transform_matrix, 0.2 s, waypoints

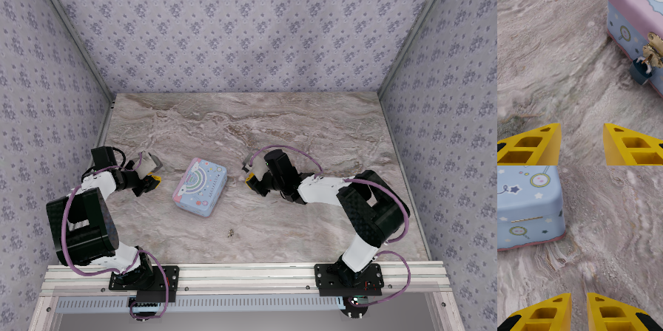R 307 -16 68, 43 62 -66, 83 -56 3, 11. L 318 308 76, 51 -48 -71, -78 -61 -15, 29. Camera -160 -1 958, 50 -1 -86, -1 -100 0
right matrix: 0.349 0.831 0.432 0.307 0.558 -0.555 0.616 -0.016 0.752 0.026 -0.658 0.068; gripper: 0.011
left matrix: 0.357 -0.781 0.512 0.318 -0.630 -0.606 -0.485 0.308 0.689 -0.150 -0.709 0.076; gripper: 0.029

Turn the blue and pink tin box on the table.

right matrix: 0.291 0.903 0.316 0.298 0.612 -0.429 0.664 0.020 0.735 0.000 -0.678 0.069; gripper: 0.000
left matrix: 0.281 -0.880 0.384 0.303 -0.672 -0.466 -0.576 0.294 0.685 -0.096 -0.722 0.079; gripper: 0.021
